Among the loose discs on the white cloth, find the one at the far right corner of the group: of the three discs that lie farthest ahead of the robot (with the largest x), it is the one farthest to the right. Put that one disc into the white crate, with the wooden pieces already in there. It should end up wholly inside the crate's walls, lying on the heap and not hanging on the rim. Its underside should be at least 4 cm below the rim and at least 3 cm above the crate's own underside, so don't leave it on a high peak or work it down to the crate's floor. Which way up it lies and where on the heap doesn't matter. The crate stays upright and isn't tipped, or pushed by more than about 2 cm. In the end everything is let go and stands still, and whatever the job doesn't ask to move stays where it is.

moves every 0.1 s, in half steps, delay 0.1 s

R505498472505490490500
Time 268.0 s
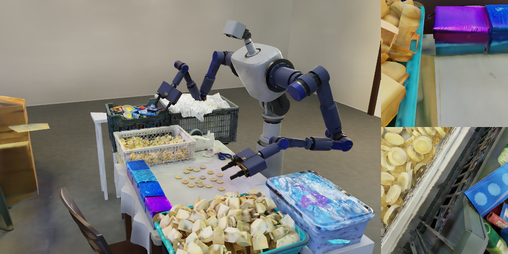C520 R449662775446582480427466559082e515669835 L536677582412535469467503595082e683662635

R513496444511478480500
R512494434515468471500
R512496434515464466500e404438459
R515498437517464464500e412432465
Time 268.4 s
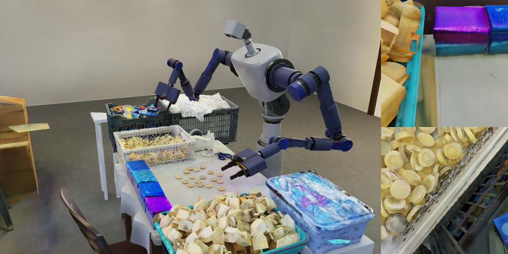C520 R451661764464591479413476543082e503663826 L536677582412535468467503595082e683662635

R516498442518464466500
R520500425515466469500
R524502411515468471500e444442432
R529508393510482484494e461454436
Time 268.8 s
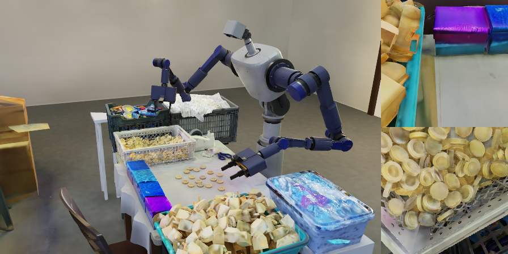C520 R455661748493599485402496517082e489652813 L536677582412535468467503595082e683662635

R530514382502496496494
R538520375500498500492
R539524377500498500494e502488422
R542530380500498500492e504484428
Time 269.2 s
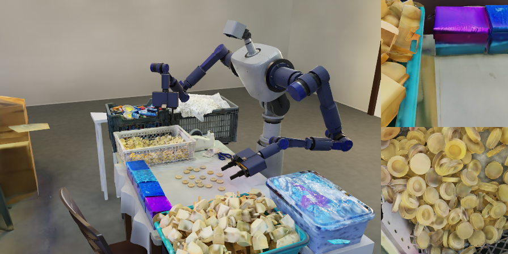C520 R462664723498599487401500513072e485646796 L536677582412535468467503595082e683662635

R541532383500498500495
R541540383500498500493
R541548385500498500495
R541560391500498500493
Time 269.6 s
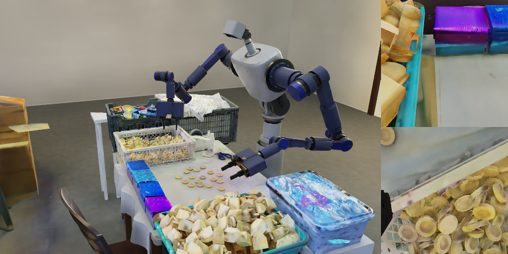C520 R471672698498599488401500513062e489644779 L536677582412535468467503595082e683662635

R538566394500498500495
R536578401500500500495
R534588408
R528592423
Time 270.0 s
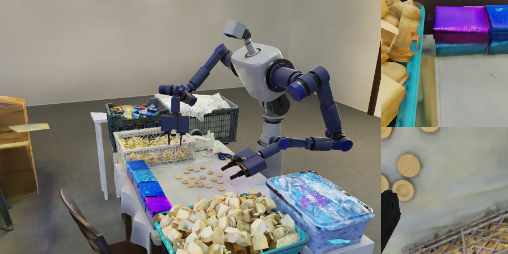C520 R478687675497599487401499513055e497644764 L536677582412535468467503595082e683662635

R523592432
R516580452
R512564468
R505536488
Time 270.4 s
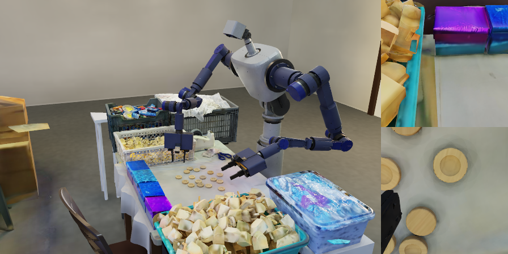C520 R482704662497599487401499513054e505644755 L536677582412535468467503595082e683662635

R502510499
hold
R500504503
R500504503
hold
R500504503
R500504503
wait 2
R499524498506500498500
R497546497511500498500
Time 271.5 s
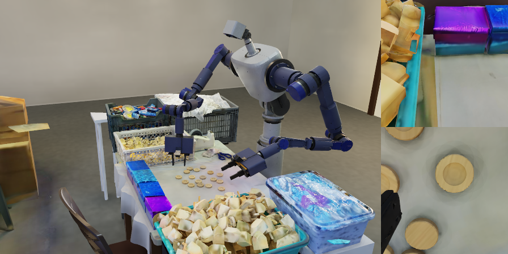C520 R483708661498599489401499512054e506643753 L536677582412535468467503595082e683662635

R500550497514500498500
R500548497514500498500
R500542497509500498500
R502534496504500499500
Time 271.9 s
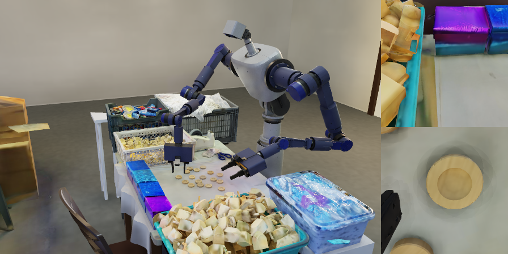C520 R483718661499600498401500512054e509637745 L536677582412535468467503595082e683662635

R500528500
R502520499
R500510500500500500460
R500504500500500500460
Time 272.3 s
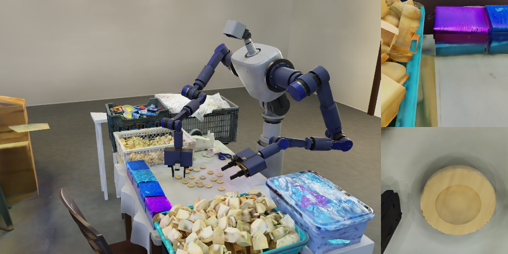C520 R483724661500600499401500512048e510634742 L536677582412535468467503595082e683662635

R500500500500500500460
R500500500500500500467
R500500500500500500467
R500500500500500500467
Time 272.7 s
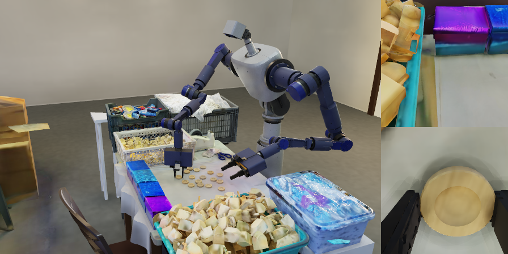C520 R483724661500600499401500512034e510634742 L536677582412535468467503595082e683662635

R500476503
R497450505
R492428512
R486414520
R481422524
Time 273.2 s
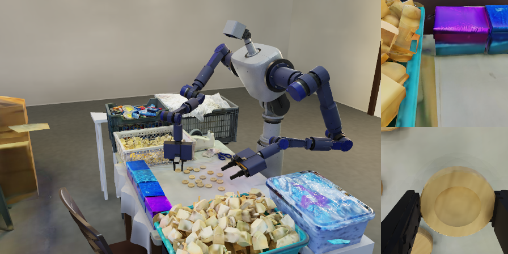C520 R482712662500600499401500512034e507636745 L536677582412535468467503595082e683662635

R481436524
R489468515
R495492504
hold
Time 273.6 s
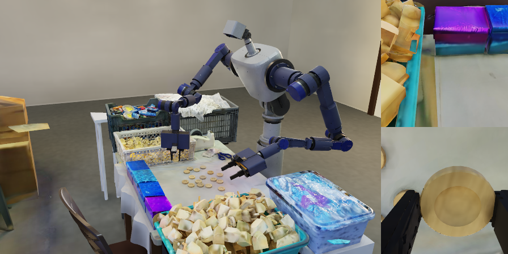C520 R479701665499600499401499512034e503636749 L536677582412535468467503595082e683662635

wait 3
R490474513
R479446528
R456434553
R441432575
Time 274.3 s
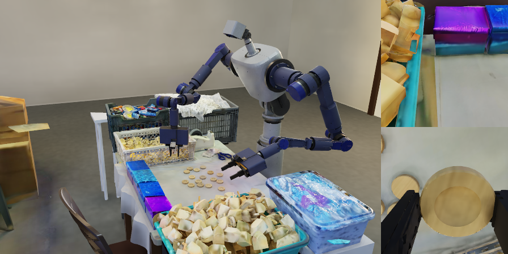C520 R476694670500600499401500512034e500636753 L536677582412535468467503595082e683662635

R426450595
R420468603
R415488607
R415498607
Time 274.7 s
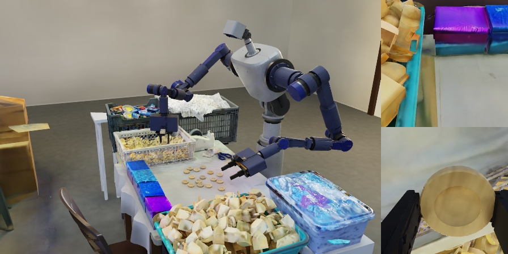C520 R460685689499600499401500512034e490637767 L536677582412535468467503595082e683662635

R417502609
R418502607e476510576
R423518601e485512568
R431534591
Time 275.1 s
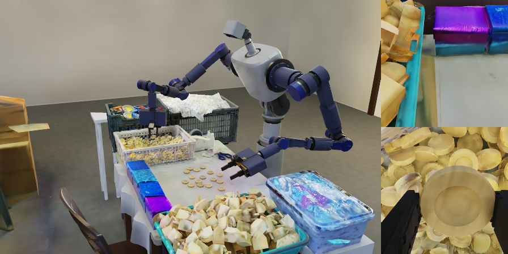C520 R443685711500600499401500512034e483639783 L536677582412535468467503595082e683662635

R444552572
R455564558
R470568542
R478566530
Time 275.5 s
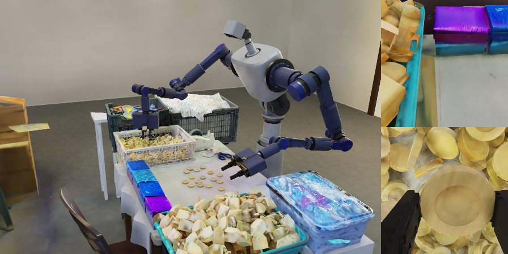C520 R432696725500600499401500512034e482642793 L536677582412535468467503595082e683662635

R486558517
R494550511
R497540505
R497532505
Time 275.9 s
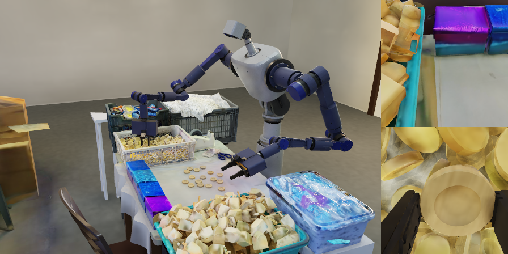C520 R430708729500600499401500512034e484644796 L536677582412535468467503595082e683662635

R498516501
hold
hold
hold
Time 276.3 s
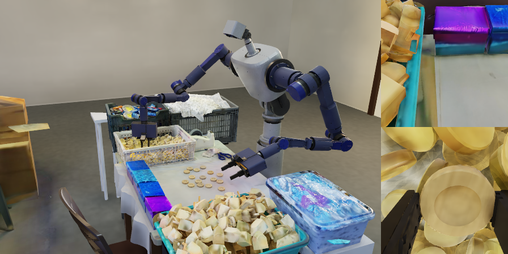C520 R429711729500600499401500513034e485645796 L536677582412535468467503595082e683662635

hold
R498500501500500500517
R498500501500500500517
R500500500500500500514
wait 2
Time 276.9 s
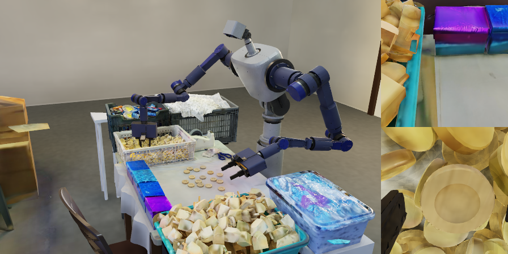C520 R429711729500600499401500513049e484645796 L536677582412535468467503595082e683662635

hold
R500468500
R500438500
R500410500
R500396500
R497408500
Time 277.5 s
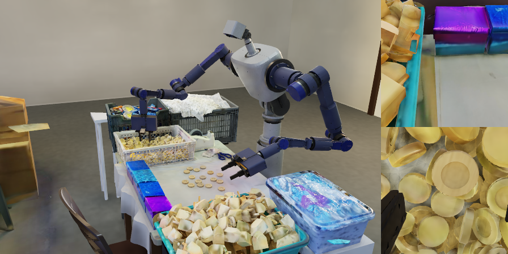C520 R430697729500600500401500512049e482642796 L536677582412535468467503595082e683662635

R498426501
R500460500
R500490500
hold
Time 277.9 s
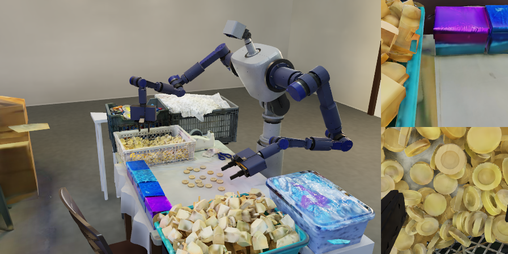C520 R429684729499600499401499512049e479637796 L536677582412535468467503595082e683662635

hold
hold
hold
hold
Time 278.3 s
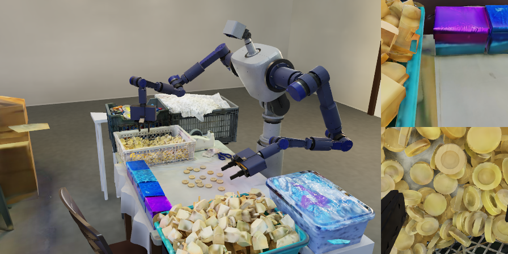C520 R429684729499600499401500512049e479637796 L536677582412535468467503595082e683662635

hold
hold
hold
hold
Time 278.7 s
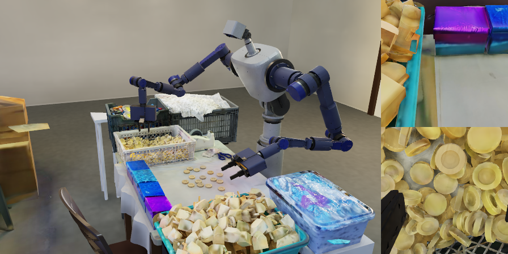C520 R429684729499600499401500512049e479637796 L536677582412535468467503595082e683662635

hold
hold
hold
hold
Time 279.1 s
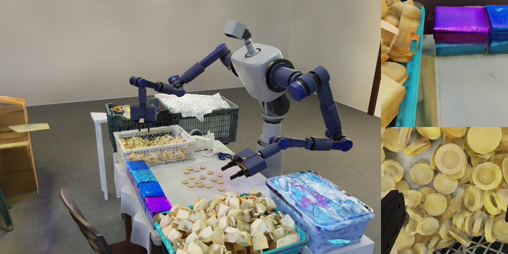C520 R429684729499600499401500512049e479637796 L536677582412535468467503595082e683662635

done
